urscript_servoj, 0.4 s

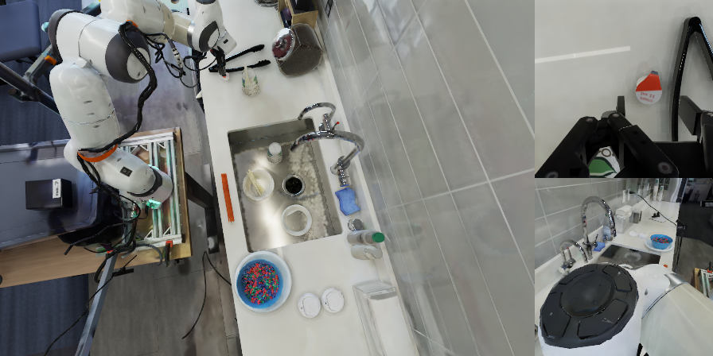R joints 56 28 -1 -113 -1 140 61, 355 499 252, 0 -2 -100, 10 99 -2, 58. Camera 433 -297 1244, 4 24 -97, 99 -16 0
servoj([0.9760, 0.4930, -0.0247, -1.9646, -0.0227, 2.4485, 1.0569])
rq_move(88)

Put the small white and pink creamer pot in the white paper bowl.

servoj([0.9747, 0.5697, -0.0258, -1.9643, -0.0079, 2.5411, 1.0848])
rq_move(129)
